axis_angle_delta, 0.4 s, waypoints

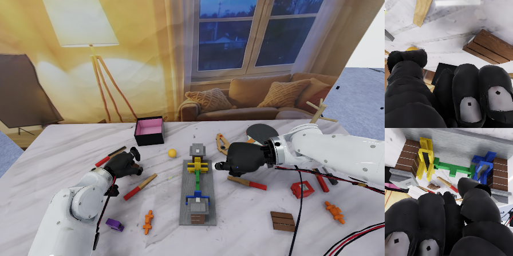R 453 -111 148, -6 36 -93, -49 -83 -28, 18, tips -52 -117 189, -42 -142 197, -50 -116 104, -25 -109 113, -14 -106 107. L 534 211 66, 34 -65 -68, 90 44 3, 34, tips -24 116 210, -11 149 210, -23 116 122, -2 109 119, 11 106 112. Camera 164 -9 619, 72 1 -69, 0 -100 -2

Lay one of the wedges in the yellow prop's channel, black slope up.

right position: -0.8 -7.1 3.6; rotation: 0.50 0.18 -0.84 24.9; gripper: 2.0; thumb: 0.0 0.0 0.0; index: 0.0 0.1 0.0
left position: 1.9 15.1 -0.2; rotation: 0.45 0.41 0.79 19.9; gripper: 3.2; thumb: 0.0 0.0 0.0; index: 0.0 0.0 0.0; little: 0.0 0.0 0.0
